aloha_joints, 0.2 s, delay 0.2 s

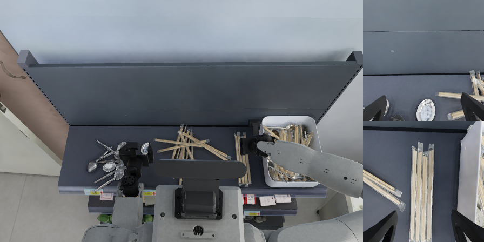R joints -58 -69 88 124 -121 -23 -58, 457 -233 141, 38 5 -92, 5 -100 -3, 64. L joints -30 3 2 -127 5 25 0, 455 232 151, 95 -2 -32, -2 -100 2, 89. Camera -48 19 1330, 46 3 -89, 2 -100 -2
[-0.524, 0.058, 0.034, -2.209, 0.088, 0.443, -0.003, 0.99, -1.019, -1.199, 1.541, 2.167, -2.105, -0.400, -1.012, 0.71]

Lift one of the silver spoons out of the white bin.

[-0.524, 0.058, 0.034, -2.209, 0.088, 0.443, -0.003, 0.99, -1.021, -1.351, 1.539, 2.232, -2.096, -0.433, -0.962, 1.00]
